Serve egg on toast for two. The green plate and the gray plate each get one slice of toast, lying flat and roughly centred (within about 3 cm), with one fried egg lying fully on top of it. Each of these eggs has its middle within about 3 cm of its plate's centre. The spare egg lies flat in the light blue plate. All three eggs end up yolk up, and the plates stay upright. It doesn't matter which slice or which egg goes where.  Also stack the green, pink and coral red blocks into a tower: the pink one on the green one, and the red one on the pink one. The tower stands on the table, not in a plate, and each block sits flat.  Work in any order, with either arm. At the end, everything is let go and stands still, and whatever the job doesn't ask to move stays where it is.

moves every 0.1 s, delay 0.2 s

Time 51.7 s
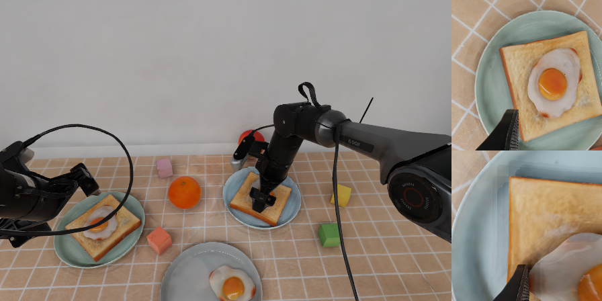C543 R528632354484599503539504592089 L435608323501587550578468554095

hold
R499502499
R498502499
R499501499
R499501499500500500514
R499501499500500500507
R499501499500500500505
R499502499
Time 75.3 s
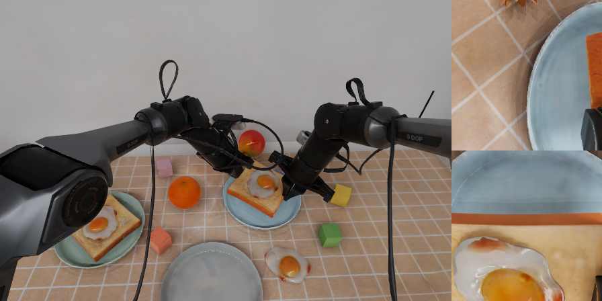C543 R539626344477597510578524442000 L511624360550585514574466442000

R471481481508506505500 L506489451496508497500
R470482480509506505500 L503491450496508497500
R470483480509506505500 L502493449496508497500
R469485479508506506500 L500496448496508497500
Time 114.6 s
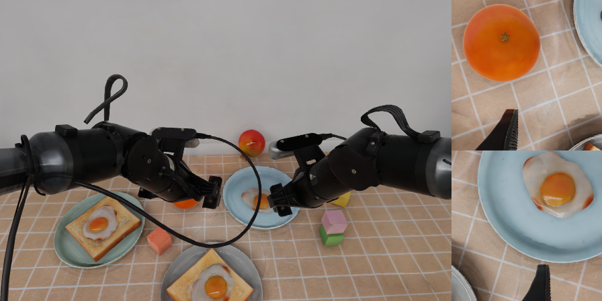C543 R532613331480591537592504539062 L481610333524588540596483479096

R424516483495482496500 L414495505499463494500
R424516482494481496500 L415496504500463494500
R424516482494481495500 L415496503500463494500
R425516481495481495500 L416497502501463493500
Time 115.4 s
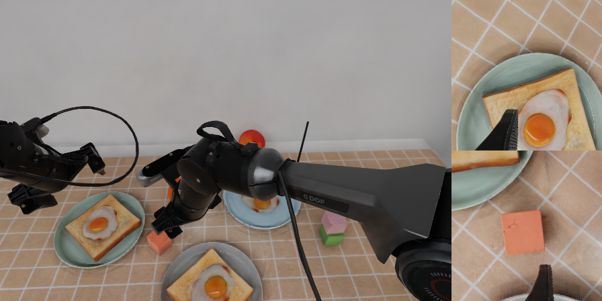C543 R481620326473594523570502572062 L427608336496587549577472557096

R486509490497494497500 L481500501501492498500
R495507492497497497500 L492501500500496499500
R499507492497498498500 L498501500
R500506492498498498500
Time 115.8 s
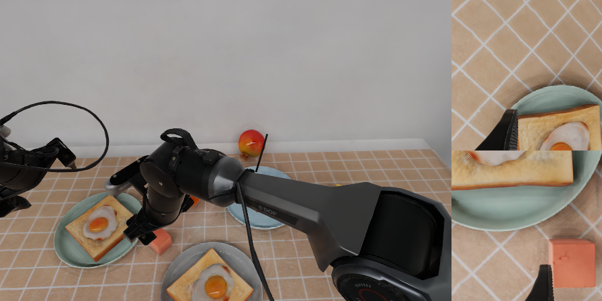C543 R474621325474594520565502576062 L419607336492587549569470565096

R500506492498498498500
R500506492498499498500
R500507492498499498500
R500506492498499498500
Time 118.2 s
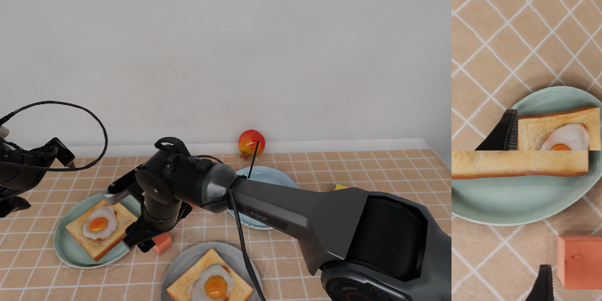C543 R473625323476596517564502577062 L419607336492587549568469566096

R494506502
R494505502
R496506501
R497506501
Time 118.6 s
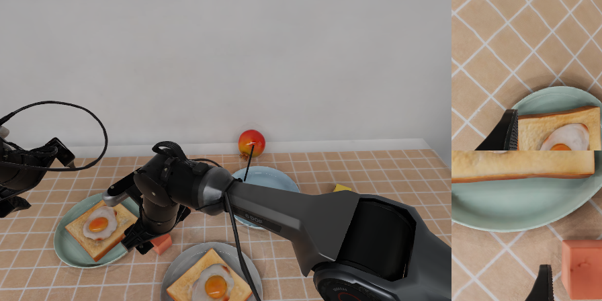C543 R472628323477596517565502576062 L419607336492587549568469566096

R497506502
R498508501
R499510500
R500510500
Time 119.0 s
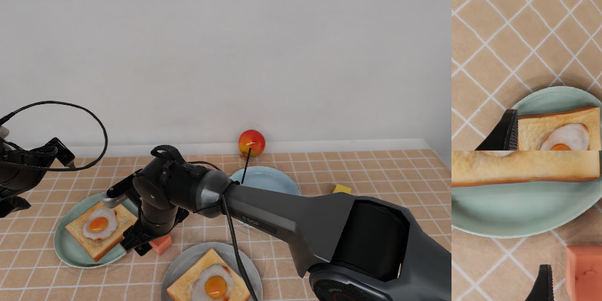C543 R472629324476595518565503576062 L419607336492587549568469566096

R501511500
R501512500
R501510500
R501511500
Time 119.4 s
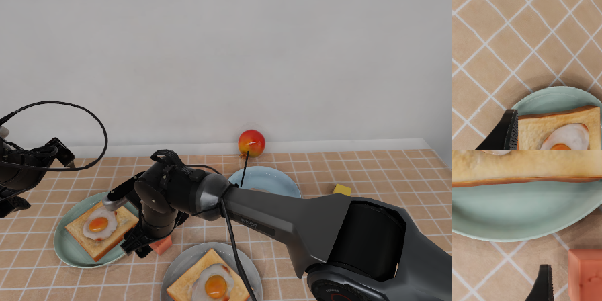C543 R471631324475595518565503576062 L419607336492587549568469566096

R501511500
R501511500
R501508500
R501506500
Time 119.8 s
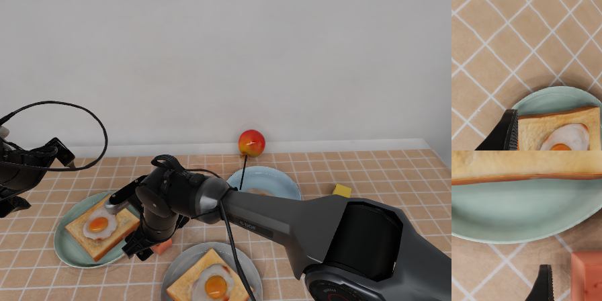C543 R471634323475595518565503576062 L419607336492587549568469566096

R501504500
R501503500
R501503501
R501504500
R501503500
R501503500
R501503500
R501503500
R501503500
R501503500
R501502500
hold
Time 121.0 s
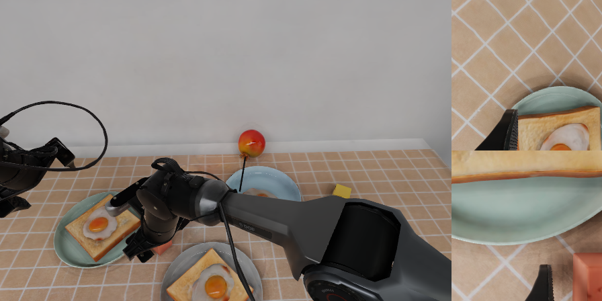C543 R472635323475595517565503576062 L419607336492587549568469566096

hold
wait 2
R500500501501500500495
R500500501501500500495
R500500501500500500490
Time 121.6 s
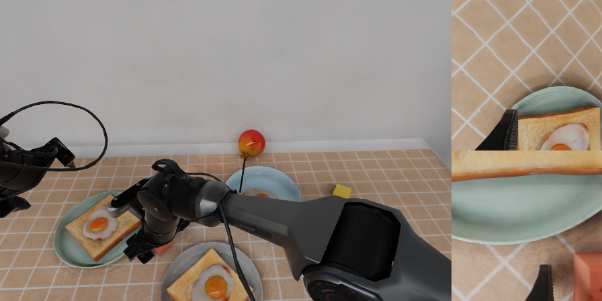C543 R472635323476595518566503575060 L419607336492587549568469566096

R500499501500500500490
R500499500500500500490
R500499500500500500490
R500499500500500500490
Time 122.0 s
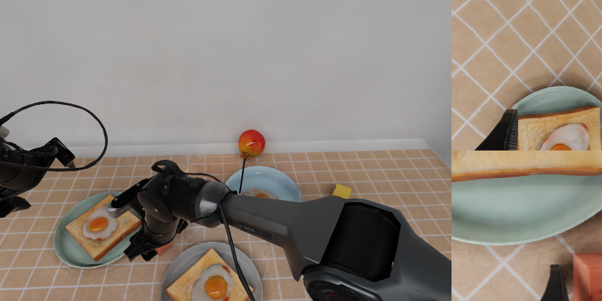C543 R472635323476595518566503575046 L419607336492587549568469566096

R500499501500500500490
R500499501500500500490
R500499500500500500490
R500499500500500500490
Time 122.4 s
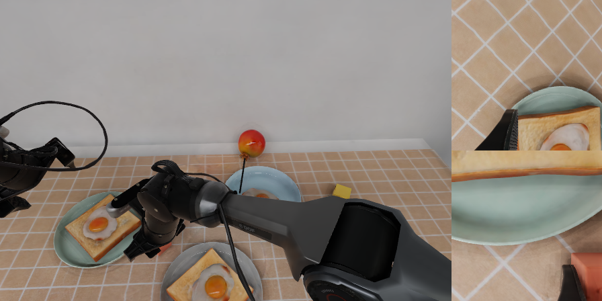C543 R472635323476595518566503575033 L419607336492587549568469566096

R500499500500500500495
R500499500500500500495
R509488501500502500495
R517476501500505500505
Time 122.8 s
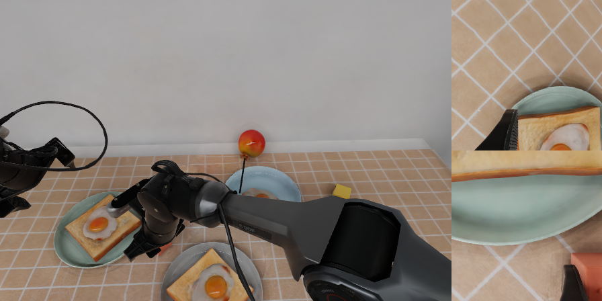C543 R472635323476595518566503575032 L419607336492587549568469566096

R536470501500509500500
R550468503501513500500
R565473506501517500500
R572478508501519501500
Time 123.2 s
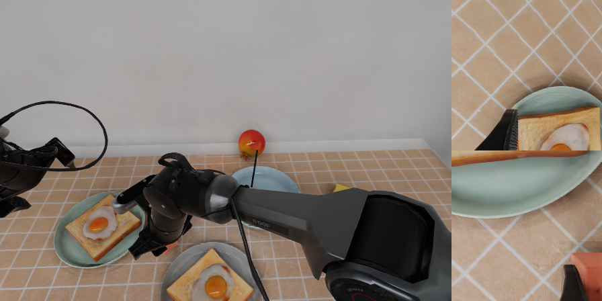C543 R480628321478596519571502571032 L419607336492587549568469566096

R576482507501520501500
R576484506502520501500
R576485506502520501500
R576485506502519501500
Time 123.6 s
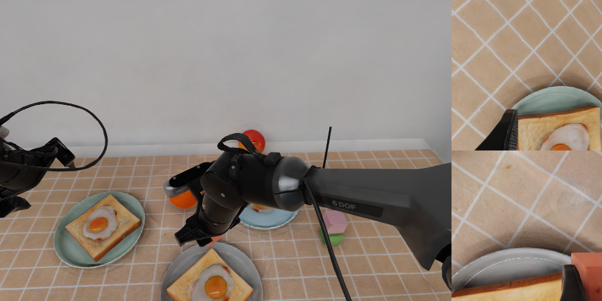C543 R505622322483596523584502554032 L419607336492587549568469566096

R577485505501519501500
R577486504501519501500
R577486504501520501500
R577487503502520501500
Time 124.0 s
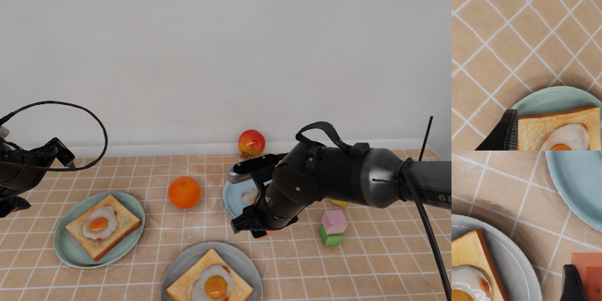C543 R530617322488595527594501535032 L419607336492587549568469566096

R570488503501518501500
R564489502501516501500
R546491501501511500500
R532494499500507500500
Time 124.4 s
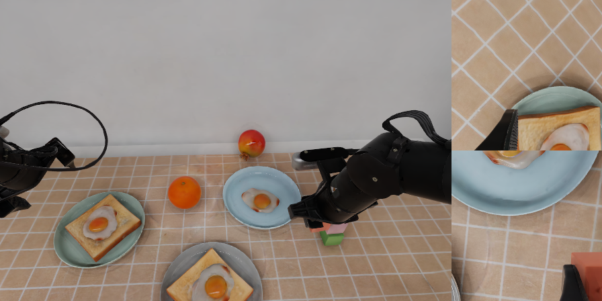C543 R554613323494595531599502514032 L419607336492587549568469566096

R517497498499503500500
R509499498
R505500497
R503500497
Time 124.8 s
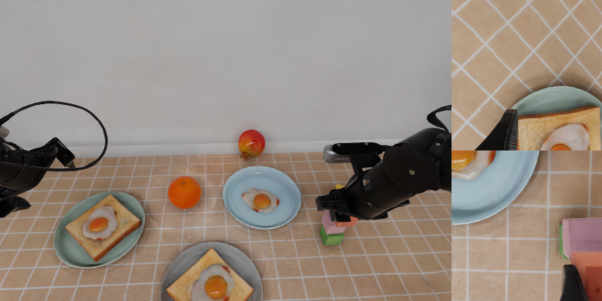C543 R561611324496595532600502508032 L419607336492587549568469566096

R503500497
R503500498
R503500498
R503500498
R503500497
R502500498
R502500498
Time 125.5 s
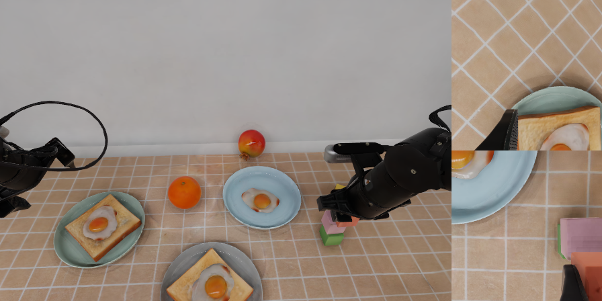C543 R561611324496595532600502508032 L419607336492587549568469566096

R502500498
R502500498
R502500498
R502500498
R502500498
R501500498
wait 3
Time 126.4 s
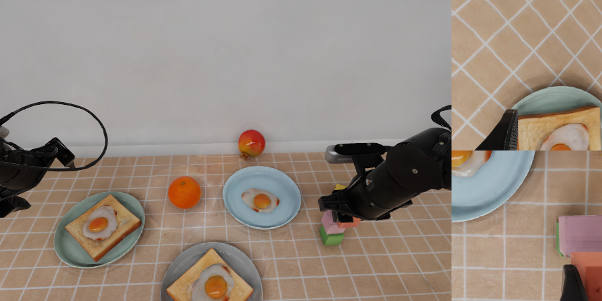C543 R561611323496595531600502508032 L419607336492587549568469566096

R500501502
R500503505
R500503506
R499504508
R499505510
R498503511
R497503513
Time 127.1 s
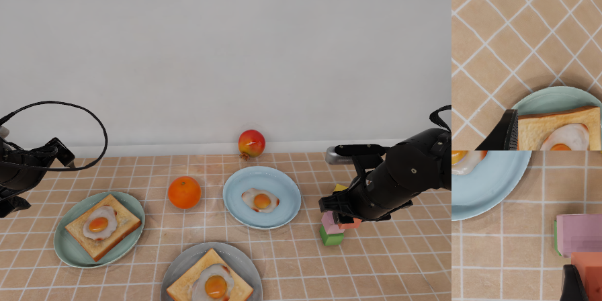C543 R562613323496595530600501507032 L419607336492587549568469566096

R497503514
R497503514
R497504512
R497505510
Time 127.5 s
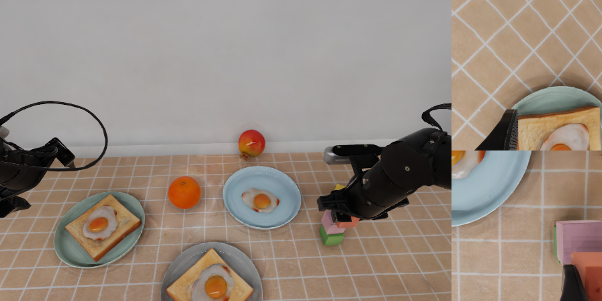C543 R562614325496596529600501507032 L419607336492587549568469566096

R497505509
R497506508
R498508506
R499508505
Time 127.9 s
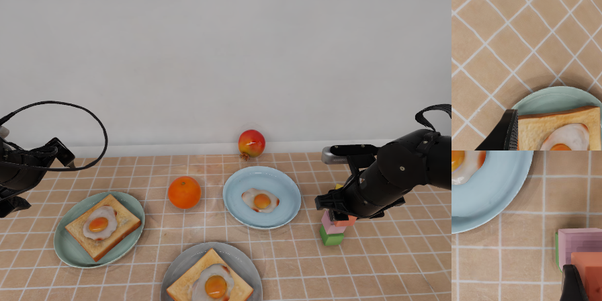C543 R562615327496595530600502508032 L419607336492587549568469566096

R499510504
R500511503
R500511503
R500511503
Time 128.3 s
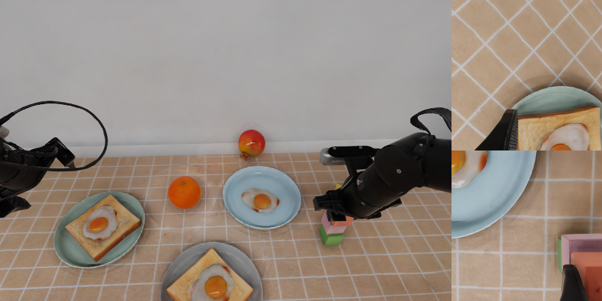C543 R561617327495595531600502508032 L419607336492587549568469566096

R500511503
R500510503
R500500500
R500500500500500500500
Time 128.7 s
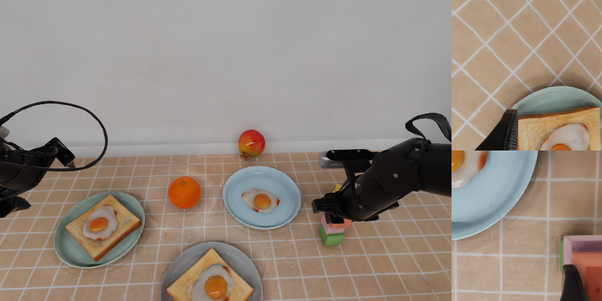C543 R561619328495595532600503508032 L419607336492587549568469566096

hold
hold
hold
hold
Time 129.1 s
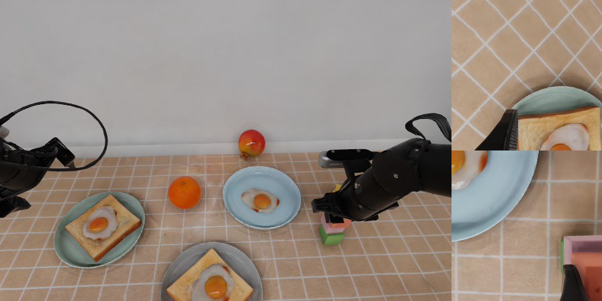C543 R561619328495595532600503508032 L419607336492587549568469566096

hold
R500500500500500500521
R500500500500500500521
R500500500500500500513
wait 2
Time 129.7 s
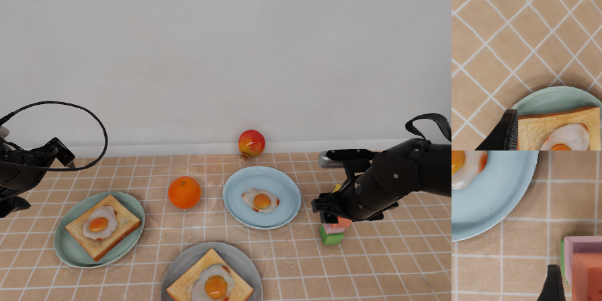C543 R561619328495595532600503508053 L419607336492587549568469566096

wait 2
R500487500
R500473500
R503465498502495499512
R504462496505491498512
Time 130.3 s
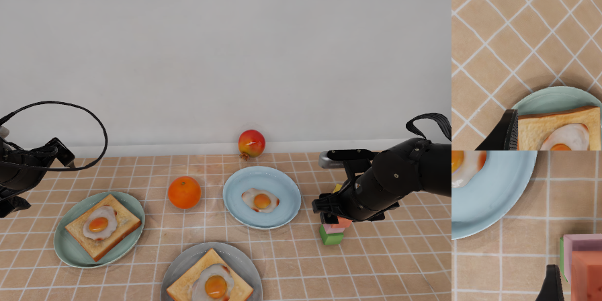C543 R562617327496595530600502508053 L419607336492587549568469566096

R511471489510480495529
R516479483514473492523
R521488477517466488520
R522492476519464486509
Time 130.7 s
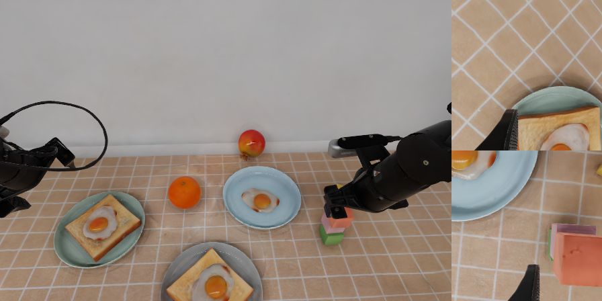C543 R565607323494593537597497525087 L419607336492587549568469566096

R520493479519466485505
R518493482519469485500
R512493488515477488500
R508494493512484491500
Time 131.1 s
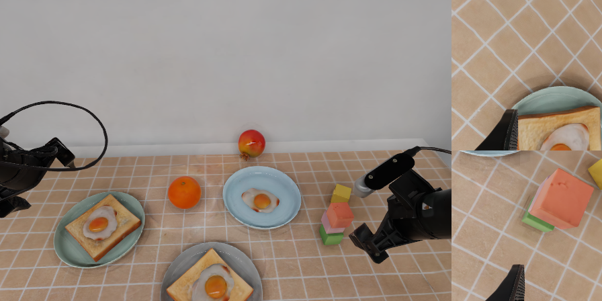C543 R572605314490586550579475557096 L419607336492587549568469566096

R503494499507492496500
R501495502504497499500
R499496503
R499496503
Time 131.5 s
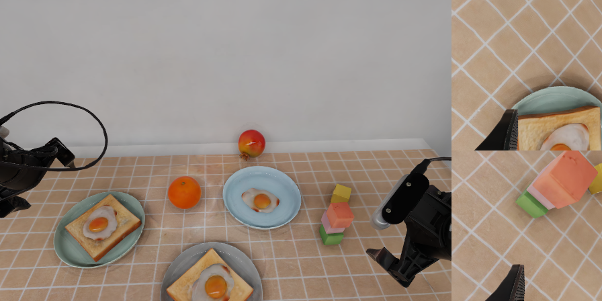C543 R574605312489583555568465565096 L419607336492587549568469566096

R499496503
R499496503
R499496503
R499496503
R499496503
R499497503
R499498502
R500498501
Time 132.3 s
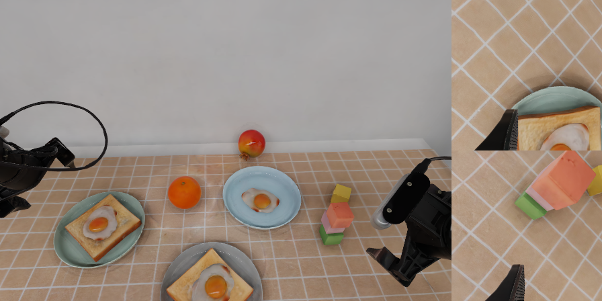C543 R574604312489582556568465565096 L419607336492587549568469566096

hold
hold
hold
hold
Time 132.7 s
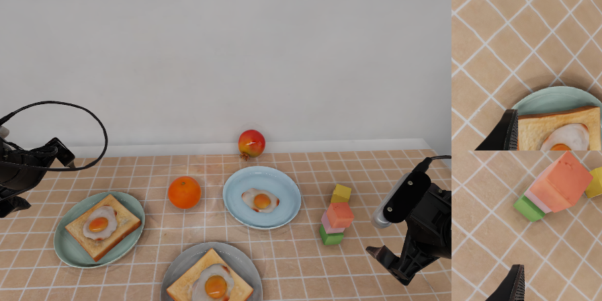C543 R574604312489582557568465564096 L419607336492587549568469566096

hold
hold
hold
hold
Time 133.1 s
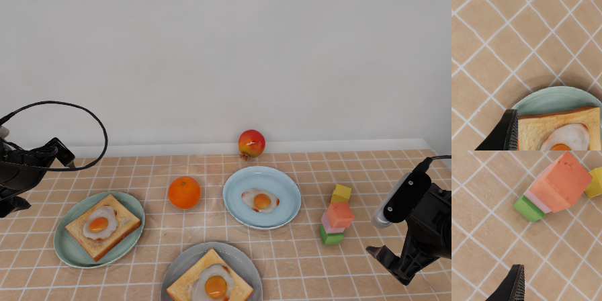C543 R574604312489582557568465564096 L419607336492587549568469566096

hold
hold
hold
hold
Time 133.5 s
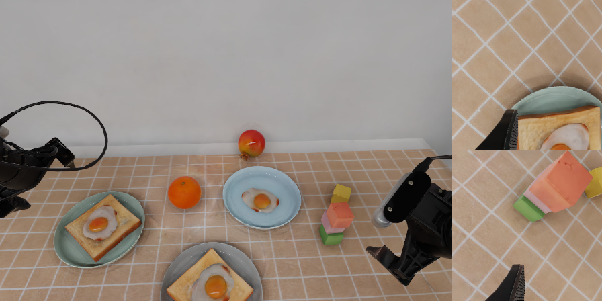C543 R574604312489582557568465564096 L419607336492587549568469566096

hold
hold
hold
hold
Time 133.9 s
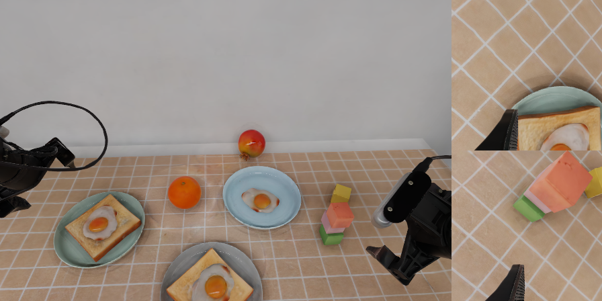C543 R574604312489582557568465564096 L419607336492587549568469566096

done
